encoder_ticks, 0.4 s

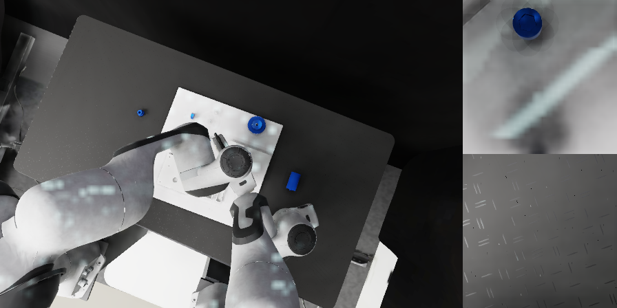R joints 12 20 -15 -157 48 173 -45, 347 -337 21, -1 0 -100, 64 -77 0, 60. L joints -23 35 -17 -116 18 146 34, 448 -127 48, -4 3 -100, -65 -76 0, 15. Camera 448 -132 910, 4 2 -100, 35 -94 0
2185,2271,1877,266,2597,4019,1540,60,1786,2452,1856,734,2251,3706,2433,15

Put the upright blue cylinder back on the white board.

2184,2271,1877,266,2597,4019,1540,59,1778,2453,1870,706,2264,3768,2412,0
